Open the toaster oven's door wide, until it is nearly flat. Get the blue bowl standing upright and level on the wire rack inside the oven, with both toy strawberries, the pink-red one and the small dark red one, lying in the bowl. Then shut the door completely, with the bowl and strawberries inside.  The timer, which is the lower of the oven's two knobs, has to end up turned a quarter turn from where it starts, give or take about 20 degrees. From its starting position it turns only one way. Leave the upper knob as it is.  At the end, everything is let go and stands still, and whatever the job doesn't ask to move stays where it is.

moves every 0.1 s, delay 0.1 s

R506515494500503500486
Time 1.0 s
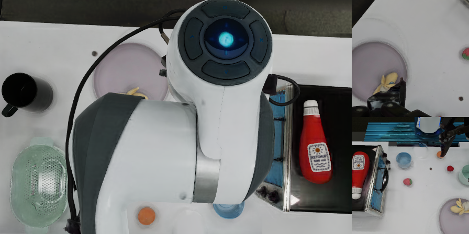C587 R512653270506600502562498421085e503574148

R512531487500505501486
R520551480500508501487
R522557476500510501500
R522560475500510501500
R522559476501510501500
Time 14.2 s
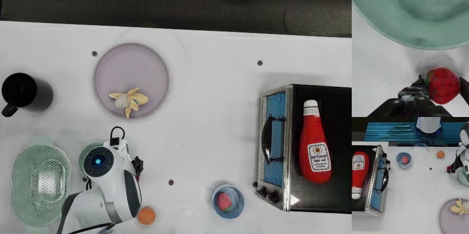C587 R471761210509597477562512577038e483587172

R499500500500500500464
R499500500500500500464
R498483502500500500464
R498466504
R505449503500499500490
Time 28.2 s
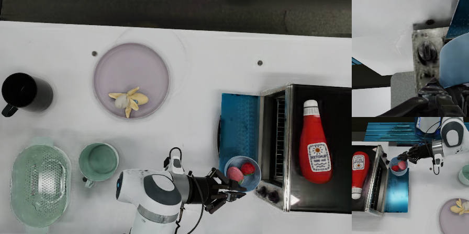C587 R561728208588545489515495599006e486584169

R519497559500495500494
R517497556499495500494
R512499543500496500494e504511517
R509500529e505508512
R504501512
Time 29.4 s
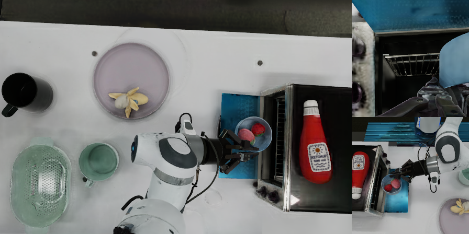C587 R570726236589546496507495600006e488591179

R544507500
R545508500
R543506501
R543506501
R542507501
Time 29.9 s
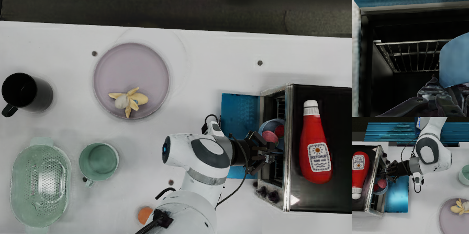C587 R592729234589545496508495600006e493594183

R539507501
R527506501
R517506502
R509505502
R509506501
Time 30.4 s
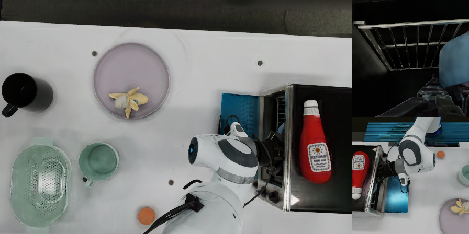C587 R606731233589546496507495600006e498598188

R506504501
R503502501
R500501501500499500516
R500501500500499500516
R501501500500499500516
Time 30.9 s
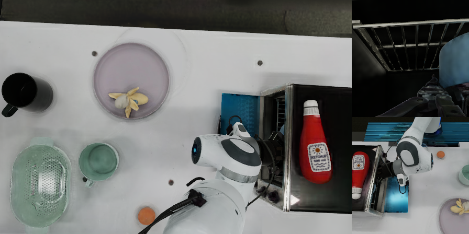C587 R608732234589545496507495600010e499599189

R500502500500499500507
hold
hold
hold
hold
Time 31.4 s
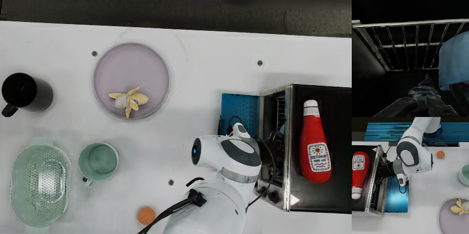C587 R609732234589545497506495600022e499599190

hold
hold
R489492500
R477485501
R466478500
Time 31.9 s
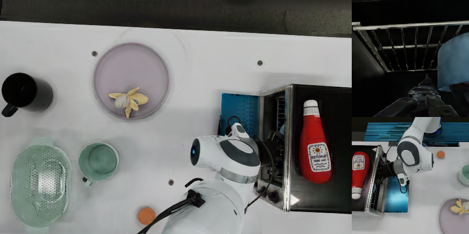C587 R606731234589545498506494600022e498598188

R464479499
R458488498
R449495499
R440503495499501500500
R439507492498501501500
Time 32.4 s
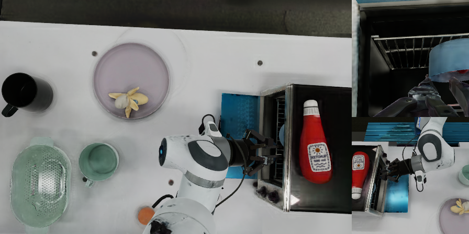C587 R584725235589546498505494600022e492591179

R441513485498501503478
R443515481498501504478
R444517477498501504480
R444517477498501503490
R446517479498501503500
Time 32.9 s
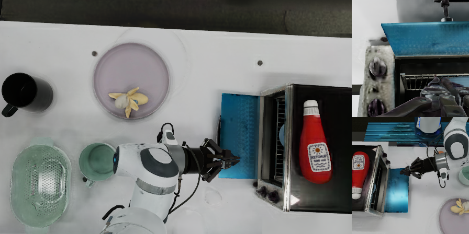C587 R553733228586551497506497600000e483590176

R449516480498501503500
R463513485498501503500e494502500
R474508489e498501501
R490503496
R497501498
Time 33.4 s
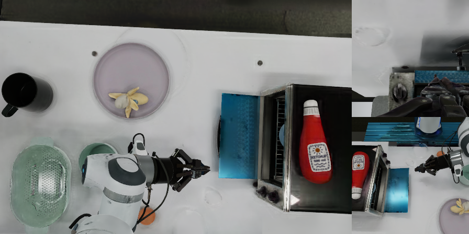C587 R533740221584554495506500600000e477591175

hold
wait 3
R506514499
R513528499
R524537501
R529533502
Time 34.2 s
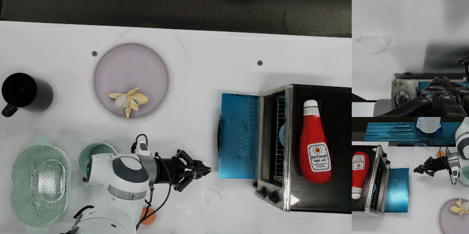C587 R536747220584554494507500600000e477595180

R531522502
R531517501
R521504502
R511493502
R502479502
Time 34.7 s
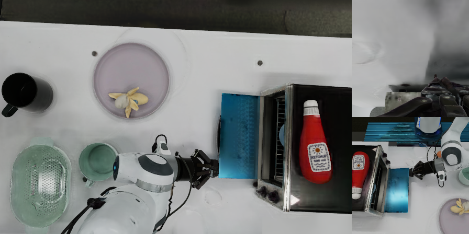C587 R550756220584554494507500600000e478602187

R501473499
R507463499
R510459499500499498500
R518456499500499497500
R522457499500499496500
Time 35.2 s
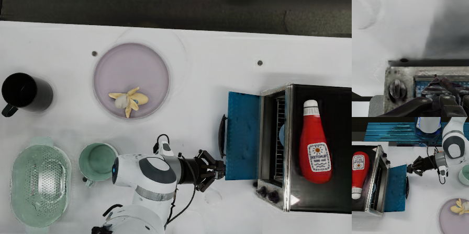C587 R553741220584553495506500600000e484591178

R530462499499500497500
R534464498499500497500
R538472498500500497500
R538476498
R534485498500499498500
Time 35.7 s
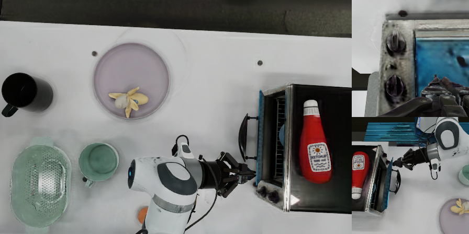C587 R568724219587549494507500600000e493582168

R531489499
R521496499
R514498500
R510499501
R510499501500500499500
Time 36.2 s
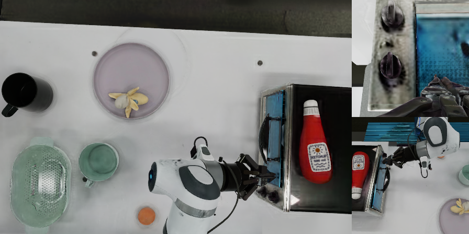C587 R580720218588547494507500600000e497581166

R507499500
R503500501
R503500500
R503499500
R503499500
R503499500
R503499500
R503499500
R503499500
R503499500
R503499500
R503499500
R503499500
R487503497
R471507495
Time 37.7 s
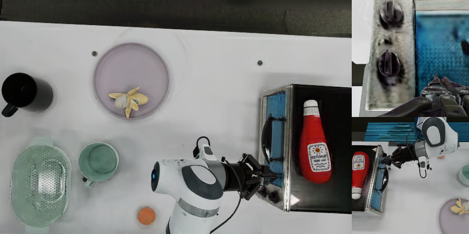C587 R582720218588547494507500600000e496582167

R460522483499500498530
R463533474499500495530
R475544466500500493528
R481545467500500493519
R497536476500500496510
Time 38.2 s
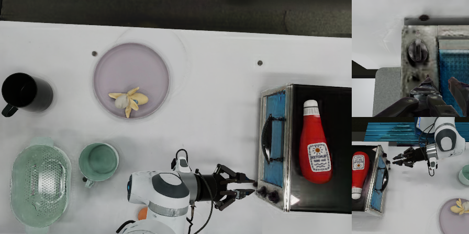C587 R567734207591540494506500600024e486590176

R512527487
R521516497
R521511499
R514508501
R509507501
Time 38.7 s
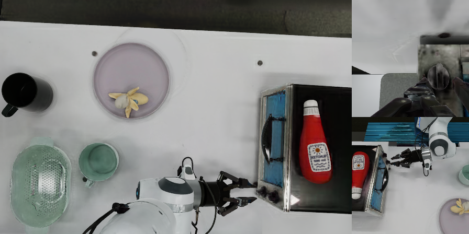C587 R574745201592538494506500600030e482601187

R504504500500500500470
R501502501500500500470
R498501501500500500472
R498501503500499500482
R499502503500500500485
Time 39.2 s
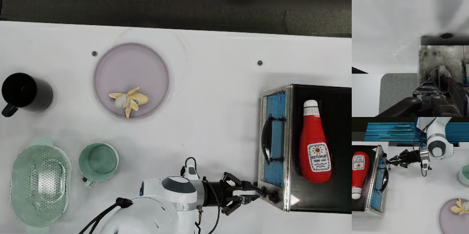C587 R576746201593537494506500600012e482602189

R500502500500500501491
R500502500500500501491
R500502500500500501491
R500502500
R500502500
R500502500
R500502500
R500502500
R500502500
R500502500
R500502500510504500491
R500502500520508500491
R500502500530512500491
R499502500537515499491
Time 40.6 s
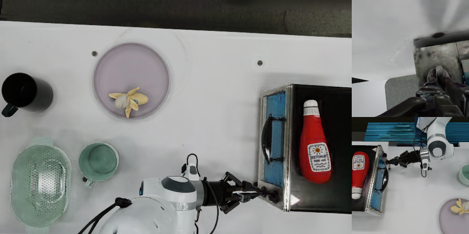C587 R576746201593537494514479597009e481602189

R499502500540516499491
R499501501541516499491
R499501501541516499490
R499501501542516499490
R499500502539515499490
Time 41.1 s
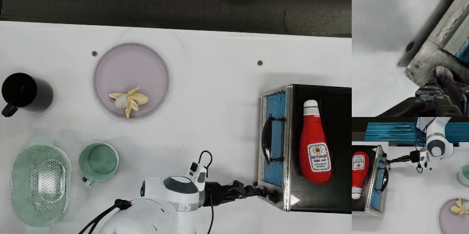C587 R576746200593537494535420548010e481602188

R499500502536514499490
R499499502526510499490
R500499502518506499490e504497499
R500499502509503499490e504498499
R500499502
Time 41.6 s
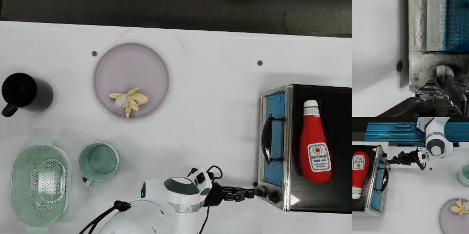C587 R576746201593537494537407497010e480602188

R500498502500500500516
R499498502500500500516
R499498502500500500516
R498500500500500501509
R498500499
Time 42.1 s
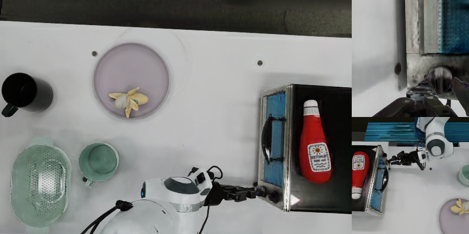C587 R576746201593537494537407496026e481601187

R498500499
R498500500
R498501500
R498501500
R498500499
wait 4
R483494501
R469488501
R452479501500500499540
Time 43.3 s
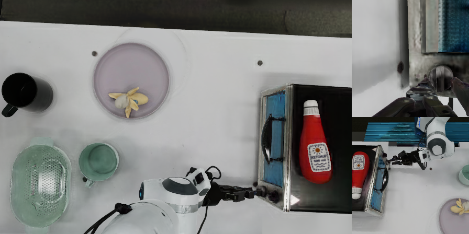C587 R572745202592538495538408496026e481599185

R447476500500500499540
R457481500499501499540
R471486499499501500540
R489496498499501500539
R497499499500501500530
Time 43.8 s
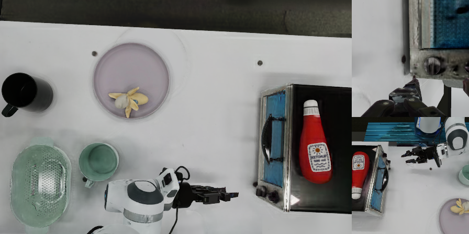C587 R552736203592538495538407496059e477591175

R501500498500501499521
R500501499500501500512
hold
hold
hold
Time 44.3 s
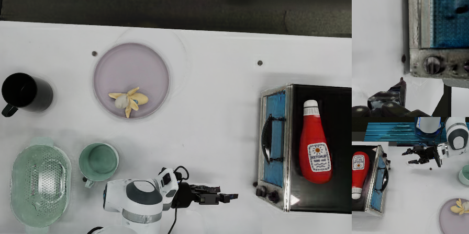C587 R551736203592538494538407496084e477590174

hold
hold
hold
hold
hold
hold
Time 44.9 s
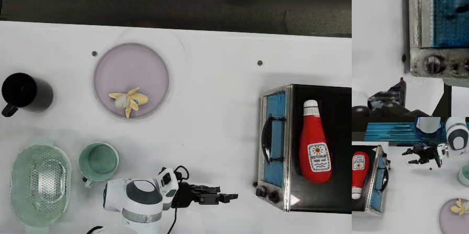C587 R551736203592538494538407496084e477591174

hold
hold
hold
hold
hold
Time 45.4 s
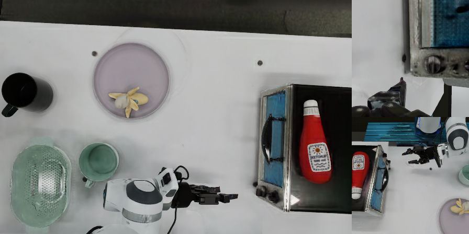C587 R551736203592538494538407496084e477591174

hold
hold
hold
hold
hold
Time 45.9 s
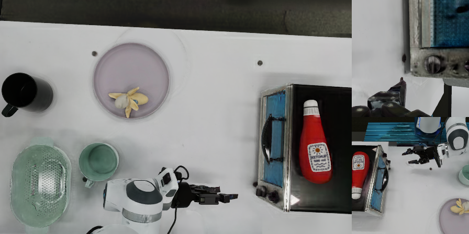C587 R551736203592538494538407496084e477591174

done
